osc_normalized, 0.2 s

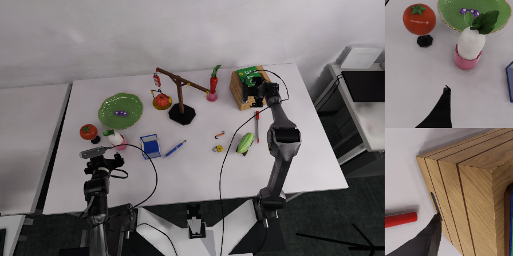R 535 -349 132, 56 -4 -82, 82 -6 57, 99. L 208 342 204, 73 17 -66, 22 -98 -1, 76. Camera -148 1 1034, 49 -1 -87, -7 -100 -3

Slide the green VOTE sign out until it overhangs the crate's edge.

[-0.005, -0.001, 0.000, 0.000, 0.000, 0.000, -1.00, 0.000, 0.000, 0.000, 0.000, 0.000, 0.000, -0.55]
